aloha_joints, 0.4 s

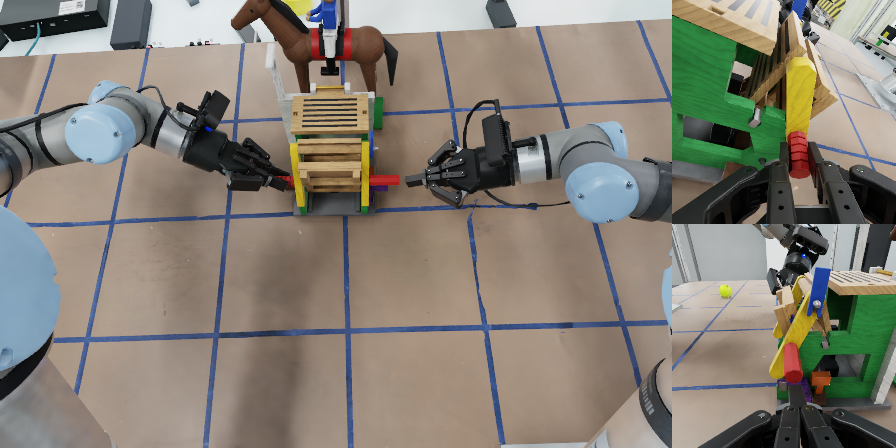R joints 75 -63 113 -111 -23 238, 557 -130 105, 4 94 -35, 100 -4 0, 0. L joints -81 -123 -95 -92 36 107, 567 108 112, -24 -86 -45, -91 4 42, 20. Camera 175 -20 791, 40 4 -91, -2 -100 -5
[-1.422, -2.140, -1.655, -1.599, 0.625, 1.865, 0.23, 1.315, -1.094, 1.980, -1.938, -0.409, 4.146, 0.00]

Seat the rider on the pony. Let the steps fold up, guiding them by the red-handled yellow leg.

[-1.422, -2.140, -1.655, -1.599, 0.625, 1.865, 0.00, 1.327, -1.091, 1.983, -1.966, -0.404, 4.169, 0.00]
